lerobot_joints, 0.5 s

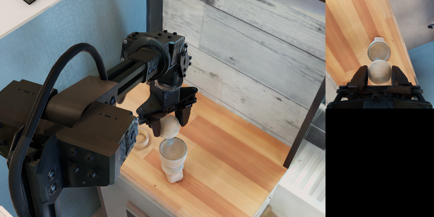R joints 20 14 16 1 61 -48, 299 112 136, -1 -1 -100, -92 38 1, 39. Camera 4 -131 659, 47 40 -79, 65 -76 0
{"j1.pos": 19.9, "j2.pos": 14.0, "j3.pos": 15.7, "j4.pos": 0.7, "j5.pos": 61.4, "j6.pos": -48.3, "grip.pos": 70}

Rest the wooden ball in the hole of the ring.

{"j1.pos": 30.6, "j2.pos": 27.2, "j3.pos": 8.2, "j4.pos": 0.9, "j5.pos": 54.3, "j6.pos": -80.2, "grip.pos": 0}
